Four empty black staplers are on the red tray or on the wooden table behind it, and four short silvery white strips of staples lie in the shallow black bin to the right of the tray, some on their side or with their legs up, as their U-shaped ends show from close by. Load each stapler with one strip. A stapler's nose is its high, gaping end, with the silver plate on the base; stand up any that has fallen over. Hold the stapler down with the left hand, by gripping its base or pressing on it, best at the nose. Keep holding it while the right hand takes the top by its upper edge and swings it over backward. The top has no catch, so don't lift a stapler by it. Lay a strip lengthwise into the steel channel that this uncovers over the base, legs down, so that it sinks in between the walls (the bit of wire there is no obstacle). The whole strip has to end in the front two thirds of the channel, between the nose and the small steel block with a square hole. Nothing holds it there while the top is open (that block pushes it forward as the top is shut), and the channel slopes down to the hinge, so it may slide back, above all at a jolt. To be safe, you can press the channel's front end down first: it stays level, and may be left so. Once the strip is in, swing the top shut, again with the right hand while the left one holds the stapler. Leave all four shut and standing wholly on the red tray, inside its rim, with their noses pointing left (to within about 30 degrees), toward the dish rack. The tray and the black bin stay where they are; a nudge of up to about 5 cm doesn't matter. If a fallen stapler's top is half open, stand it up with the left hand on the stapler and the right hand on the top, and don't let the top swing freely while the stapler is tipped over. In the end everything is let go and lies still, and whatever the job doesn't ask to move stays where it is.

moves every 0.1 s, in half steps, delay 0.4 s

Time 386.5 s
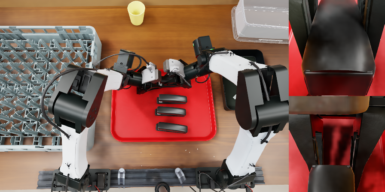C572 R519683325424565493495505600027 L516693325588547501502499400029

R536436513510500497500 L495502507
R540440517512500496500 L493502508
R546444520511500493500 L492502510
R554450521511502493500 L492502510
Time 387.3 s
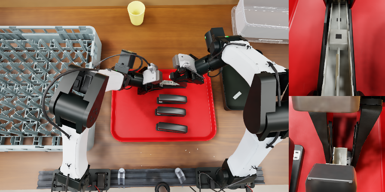C572 R528674324429570489491506599027 L517693324588547500501499400029

R569486522510504485500 L493502508
R569496520510504485500 L493502508
R569506520508504484500 L491504507
R568516519509502482500 L492502505
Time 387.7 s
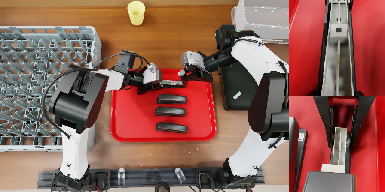C572 R536672324431572490492506600027 L517693325588547501502498400029

R564524518507502481500 L492502505
R560534516505502482500 L492502503
R559542514505502482500 L493502502
R557552513503502486500 L494502500
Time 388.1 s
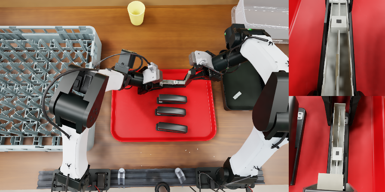C572 R544673326435576493493503600027 L517693325588547502503498400029

R553560507501502487500 L494502498
R542550501497500490500 L498502495
R533550498495500492500 L501502492
R529550498496500494500 L501502492
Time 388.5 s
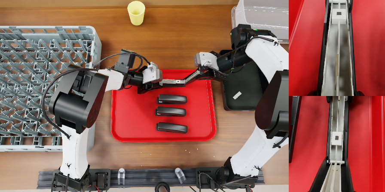C572 R549675327439579495494501600027 L516693326588548503504499400029

R529552498496500494500 L501502492
R524546494496500494500 L501502492
R520542493495500496500 L502502490
R517540494495500496500 L502502490
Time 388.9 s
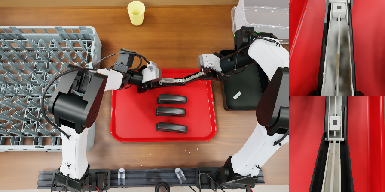C572 R553680328440580496494500600027 L515693327588548504505499400029

R517542494495500496500 L502502490
R517544494493500495500 L502502490
R515544493494500498500 L504502491
R514540492494500498500 L504502491
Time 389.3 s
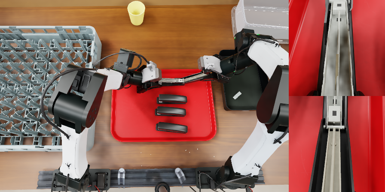C572 R554683328440580497494500600027 L515693327588548504505499400029

R512532492494500498518 L504502491
R512526492494500498518 L504502491
R511524493497500497509 L504502491
R512522496 L504502491
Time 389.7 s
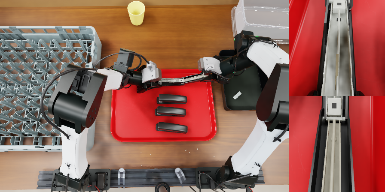C572 R555686328441581497494500600027 L515693327588548504505499400029

R511522493 L504502491
R510516497 L504502491
R509512499 L504502491
R506506500 L504502491
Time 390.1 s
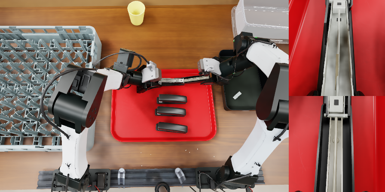C572 R555687328441581496494501600044 L515693327588548504505499400029

L504502491
L504502491
L504502491
L504502491
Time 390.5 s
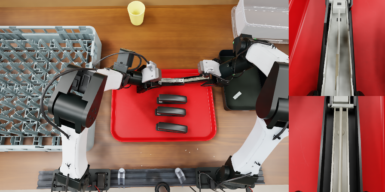C572 R557689327442581495494502600044 L515693327588548504505499400029

L504502491
L504502491
L504502489
L504502489
L504502491
L504502491
L504502491
R499464502 L504502491
R498430506504500500500 L504502491
R504398512504512491500 L504502491
R508374514501526481500 L504502491
R520358510499538474500 L504502491
R532360506497546469500 L504502491
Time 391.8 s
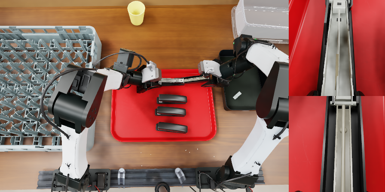C572 R557688326442581492494505600044 L515693327588548504504500400029

R550388498497544469500 L504502491
R566414491496542471500 L504502491
R565438486497536475500 L504502491
R575454483497536473512 L504502491
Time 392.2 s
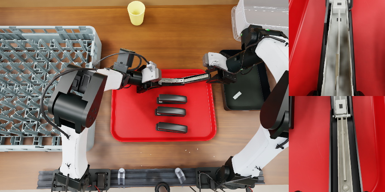C572 R559671325449586497509509599044 L515693327588548504504500400029

R581458479500534472512 L504502491
R575462477499530474506 L504502491
R575476466496530477500 L504502491
R573492459491532478500 L504502491
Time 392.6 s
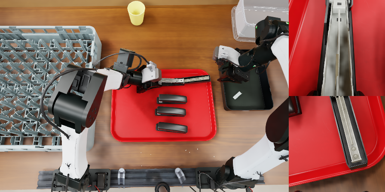C572 R568664322459591499528513595050 L515693327588548504504500400029

R571500454491530478500 L504502491
R559516456490528477500 L504502491
R549532456487526478500 L504502491
R540542457487526478500 L504502491
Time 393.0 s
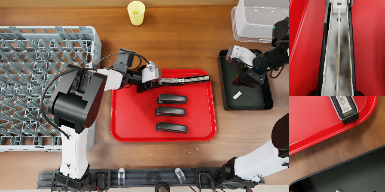C572 R581662317469595501544513589056 L515693327588548504504500400029

R535552470488528474500 L504502491
R530554483494530472500 L504502491
R524546492495530474500 L504502491
R519540494494528476500 L504502491
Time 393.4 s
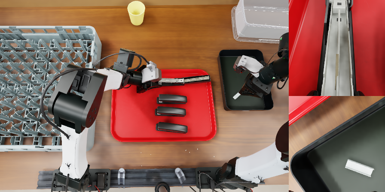C572 R589672309479598495557516580056 L515693327588548504504500400029

R517532500495526479500 L504502491
R513530501496522481500 L504502491
R507528498495518485500 L504502491
R505522498496516488500 L504502491
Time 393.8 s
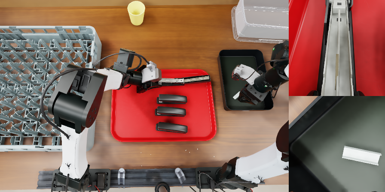C572 R593680308489599496568511572056 L515693327588548504504500400029

R502514501497510490500 L504502491
R500510504498506493500 L504502491
R499510508500502494500 L504502491
R500512511502502494500 L504502491
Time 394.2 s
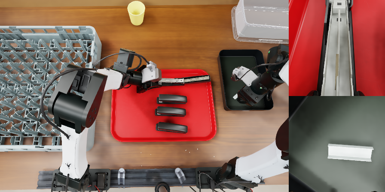C572 R595685308495600496576507565056 L515693327588548504504500400029

R498512510504500495500 L504502491
R496510509 L504502491
R496506505 L504502491
R497502503 L504502491
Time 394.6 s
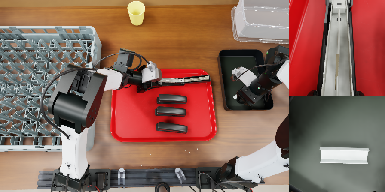C572 R596687309497600497577504563056 L515693327588548504504500400029

R495500502 L504502491
R495500502 L504502491
R497500503 L504502491
R497498503 L504502491
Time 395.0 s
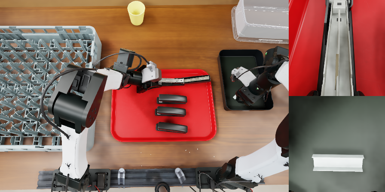C572 R596689310497600498577503563056 L515693327588548504504500400029

R497498503 L504502491
L504502491
L504502491
L504502491
L504502491
L504502491
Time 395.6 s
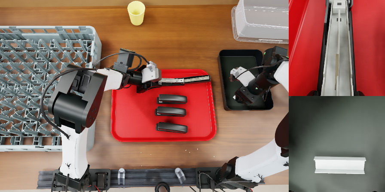C572 R596689310498600498577503564056 L515693327588548504504500400029

L504502491
R497502507 L504502491
R497504514 L504502491
R495506518 L504502491
R499504521 L504502491
R502500524503504499500 L504502491
R503496525505504498500 L504502491
